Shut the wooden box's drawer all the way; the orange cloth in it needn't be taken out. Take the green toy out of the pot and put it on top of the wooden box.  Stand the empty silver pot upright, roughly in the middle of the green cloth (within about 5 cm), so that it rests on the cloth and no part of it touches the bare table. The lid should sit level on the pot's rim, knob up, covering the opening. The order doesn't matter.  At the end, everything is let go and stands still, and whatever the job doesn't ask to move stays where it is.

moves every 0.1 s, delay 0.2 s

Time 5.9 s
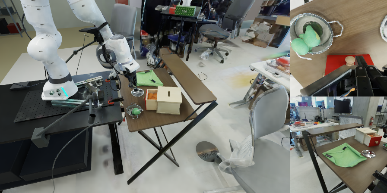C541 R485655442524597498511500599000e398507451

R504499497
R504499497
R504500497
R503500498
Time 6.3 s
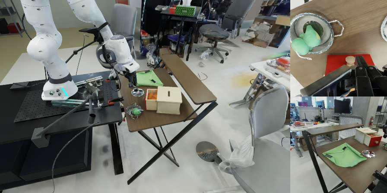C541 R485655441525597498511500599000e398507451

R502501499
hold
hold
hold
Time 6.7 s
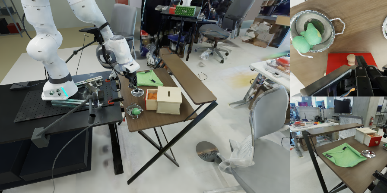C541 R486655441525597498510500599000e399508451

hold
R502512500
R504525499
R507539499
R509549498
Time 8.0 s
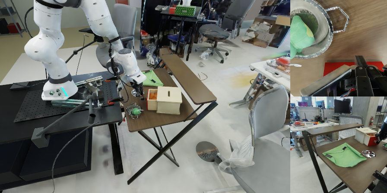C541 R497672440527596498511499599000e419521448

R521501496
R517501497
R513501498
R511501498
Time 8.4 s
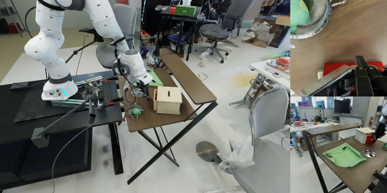C541 R506672439528596498511499599000e422524448

R510501498
R509500499
R509500499
R509500499
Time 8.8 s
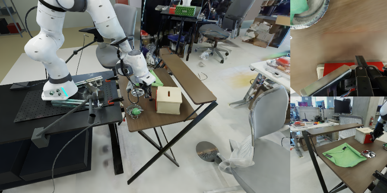C541 R510673438528596498511498599000e424525448

R506499499
R503499500
hold
hold
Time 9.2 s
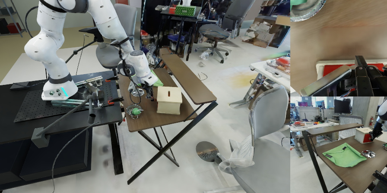C541 R512673438527596499511498599000e424526448

hold
hold
hold
hold
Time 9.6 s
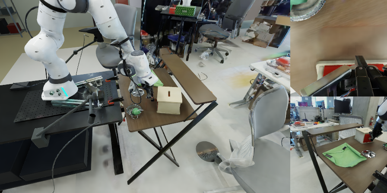C541 R512673438527596498511499599000e425526448

hold
hold
hold
R490488500500501500540
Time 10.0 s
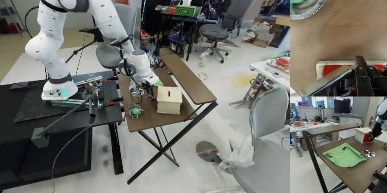C541 R513673438525597498510500599000e425526450

R481477501500501500540
R470470497500504500540
R460466493501506502540
R457472488503513504540
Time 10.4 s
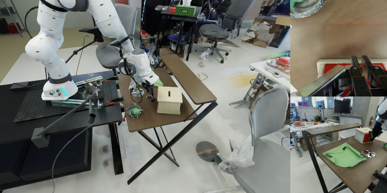C541 R512671437526597497510500599017e423525450

R458479484504519506534
R462487481504523507525
R466494480505525507516
R469497481505526507507
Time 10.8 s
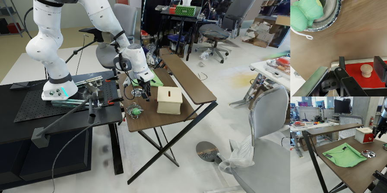C541 R504664432522597495523499597053e416518450

R471499481506527507500
R472499481506527507500
R474498481506527507500
R482498489505520504500
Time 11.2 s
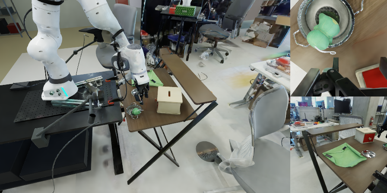C541 R497663424513599494547499588065e414516451

R485498491504518504500
R487498493504517504500
R487499493505517504500
R490499496504513502500
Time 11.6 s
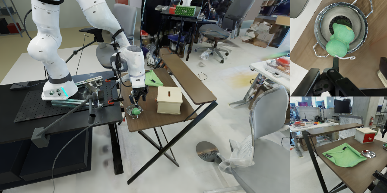C541 R492663418507600495565499576065e413516450

R491499497504511502500
R491500498504510502500
R491500498504510502500
R492500497503510502500
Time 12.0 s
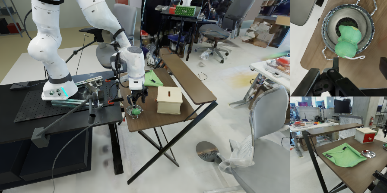C541 R490663415503600497574500567065e413516450

R492500496503510502500
R492500497503510502500
R494501499503507501500
R496501502503505500500
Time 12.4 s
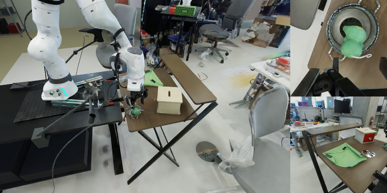C541 R488662413501600497579501561065e412516449

R497501504503503500500
R497501505503503500500
R497501504502502500500
R497502504502502500500
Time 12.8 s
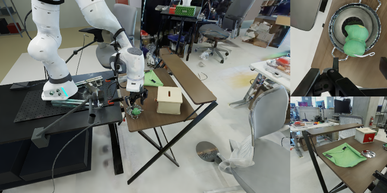C541 R488662412500600498581501559065e412516449

R497501504
R497501503
R498501503
R498501502
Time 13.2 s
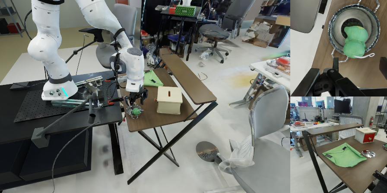C541 R487662412500600499582501557065e412516449

R498501502
R498501501
hold
hold
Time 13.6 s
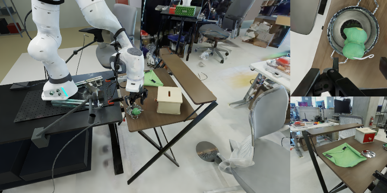C541 R487663413500600500582500557065e412516449

hold
hold
hold
hold
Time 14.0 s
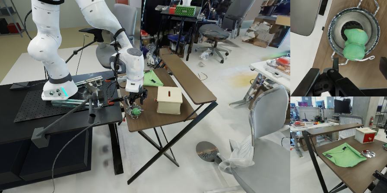C541 R487663413499600500582501557065e412516449

hold
hold
hold
R501508500
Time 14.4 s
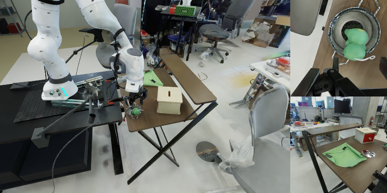C541 R487663413500600500582500557065e412516449

R500516500
R500522499
R501525497
R502525496
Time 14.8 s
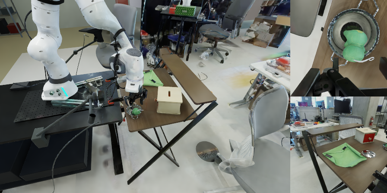C541 R486664414500600501582499557065e413516449

R503523496
R504518496
R505516496
R506516495
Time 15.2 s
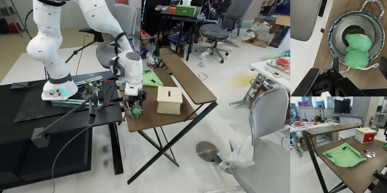C541 R485669414500600501582499557065e415518448

R506517495
R506517495
R506515495
R507512495
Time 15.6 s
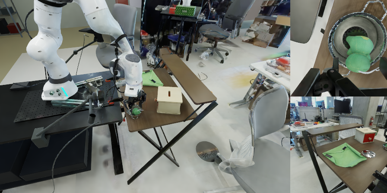C541 R485671414500600501582499557065e417519448

R508510495
R508509495
R508508495
R508509495
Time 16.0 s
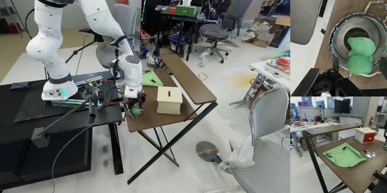C541 R485672414500600501582499557065e418520448

R507508496
R505507497
R503504498
hold
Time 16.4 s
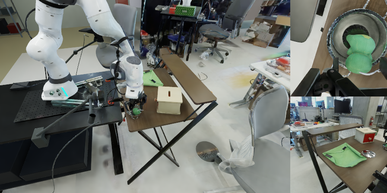C541 R486674413500600500582500557065e419521448

hold
R499497501
R499497501
R498497501
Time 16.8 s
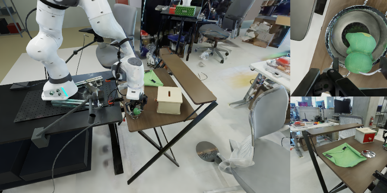C541 R487675412500600500582500557065e421522448

R498497501
R498497501
R498497501
R498497501
R498497501
R498498501
R498498501
R497499501
R497500501
R497500501
R498500501
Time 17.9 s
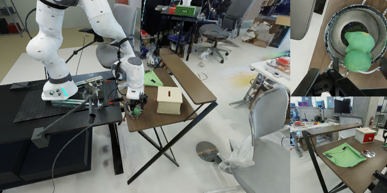C541 R487674413500600500582500557065e420522448

hold
R500500500500501500460
R500500500500501500460
R500500500500501500460
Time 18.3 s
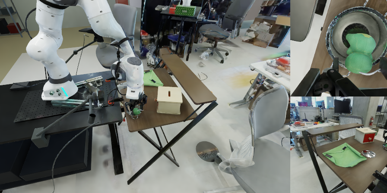C541 R486674413500600500582500557063e420522448

R500500500500501500460
R500500500500501500460
R500500500500500500468
R500500500500500500472
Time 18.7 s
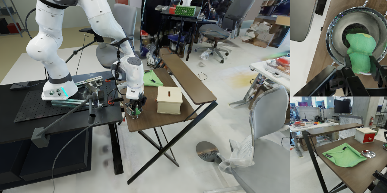C541 R486674413500600500582500557031e420522448

R500500500500500500472
R500500500500500500472
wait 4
R500486500
R500473500
R508453504
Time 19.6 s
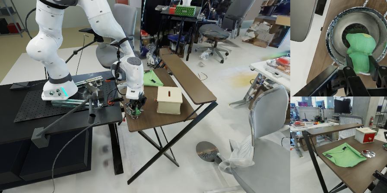C541 R487674413500600500582500557029e419521448

R514438508
R525432515
R533432518
R544440519
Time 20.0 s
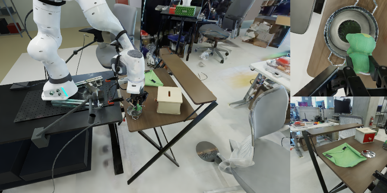C541 R491660414502600501582498557029e412516449

R551449519498500503490
R552466516498501503490
R551481513497501503490
R550492511496500504490
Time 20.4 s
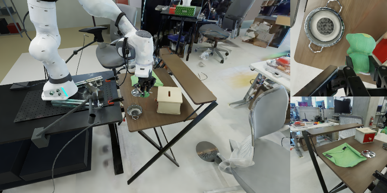C541 R502643421503600503582496557029e407512451

R538502506496500504490
R541507507496500504490
R544508509497501504490
R550507513497501503490
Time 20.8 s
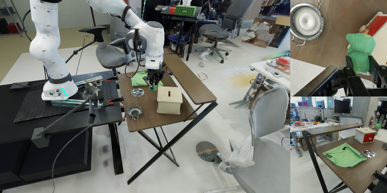C541 R513637426503600503582496557029e410514453

R542507511497501503490
R543510512498501503490
R541512511498501503490
R541513512
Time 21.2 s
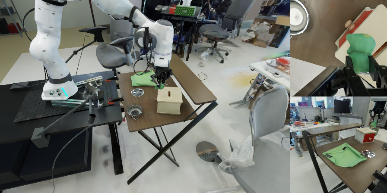C541 R524636429502600501582498557029e417519455

R539514511
R531513508
R524517505
R518519503
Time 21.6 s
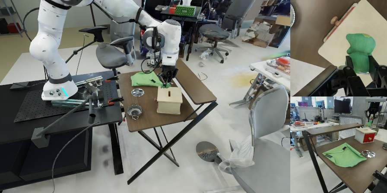C541 R532637433502600500582498557029e423525456

R514520502
R512519502
R511516502
R509515502
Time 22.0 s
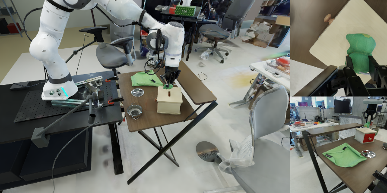C541 R536640434501600500582499557029e426528457

R509516502
R508515501
R508515501
R508514501
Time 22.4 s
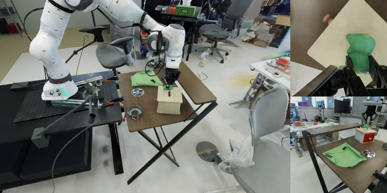C541 R536642434501600500582500557029e428530457

R509512501
R509511501
R510510501
R509510501
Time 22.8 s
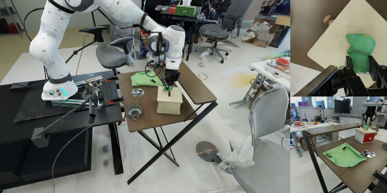C541 R536644434500600500582500557029e428531457

R509510501
R508509501
R506506500
R504503500
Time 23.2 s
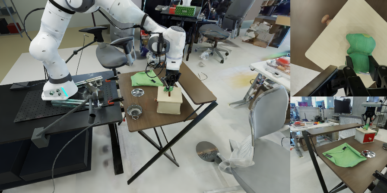C541 R537645434500600500582500557029e429532457

hold
R499498500
R498497500
R497498501
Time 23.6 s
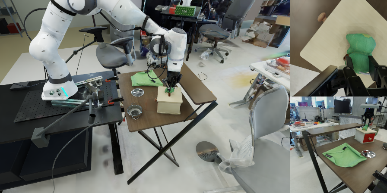C541 R539647434500600499583500556029e431534457

R497498501
R496499501
R497498501
R497498501
R497498501
R498498501
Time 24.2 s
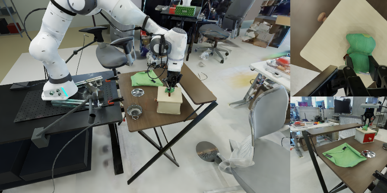C541 R539647434500600499583500556029e431534457

R498498501
R498498500
R498499500
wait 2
R498501500
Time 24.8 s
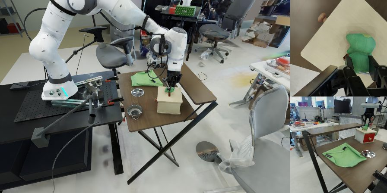C541 R539646434500600500583500556029e431534457

R498501500
R498501500500500500528
R499500500500500500528
R499500500500500500528
R500499500500500500519
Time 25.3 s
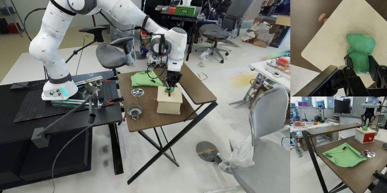C541 R538646434499600500583501556037e431533457

R500500500500500500510
hold
hold
hold
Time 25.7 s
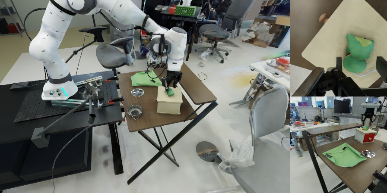C541 R538646434499600500583501556057e430533457

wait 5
R500487500
R499475500
R484475497
R469479494
R459487491
R451495488
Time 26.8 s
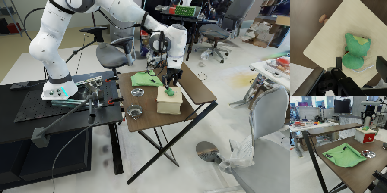C541 R537641434500600501583499556057e428530457

R449501488498498499500
R449504487497497498500
R449509487497497498500
R450512488497497498500
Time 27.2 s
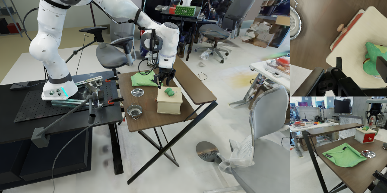C541 R525640432498600502584500554057e421523456

R452513488497497498500
R456518488497497498500
R460523488497497498500
R464526489497497497500
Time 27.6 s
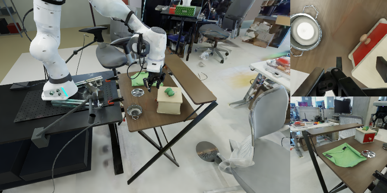C541 R510645430498600502584501554057e414517454

R470530489497497497500
R476529490498497497500
R483526491499497497500
R489523492499498497500
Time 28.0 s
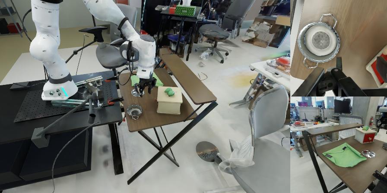C541 R497655428498600501584502555057e411515454

R496518492499498497500
R500516491499498498500
R502516491499498498500
R504515491499498497500
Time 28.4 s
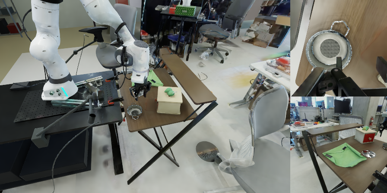C541 R492660428498600501583501555057e412515454

R504515491499498497500
R504514491498499498500
R504513491498499498500
R505513491498499498500
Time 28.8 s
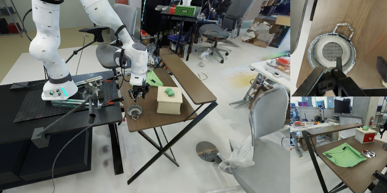C541 R490663427498600501583501556057e413516453

R506512492499499497500
R507509492499498497500
R508507491499498497500
R509505491499498498500
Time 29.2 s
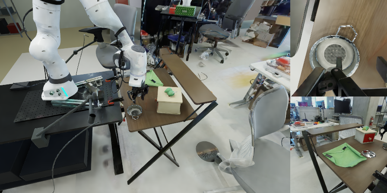C541 R489666427498600501583501555057e414516454

R509505492
R509505492
R509504493
R508504495
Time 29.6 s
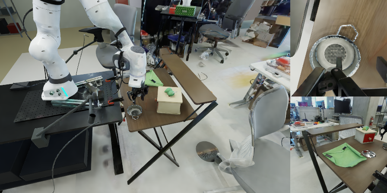C541 R489666427499600501583501556057e414517453

R506502497
R505501499
R503500500
hold
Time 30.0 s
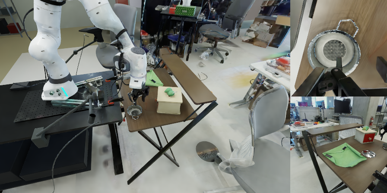C541 R490667425500600500582500557057e415518453

hold
hold
R498499500
R498499500
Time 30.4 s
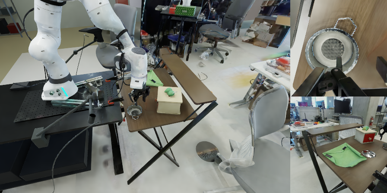C541 R491667425500600500582500557057e416518453

R498499500
R498499501
R498499501
R498499501
R498499501
R498499501
R498499501
R498499501
R498499501
R498499501
R499509500500501500479
R500516500500501500479
R501522499500500500483
R503524498499499500493
R506523496
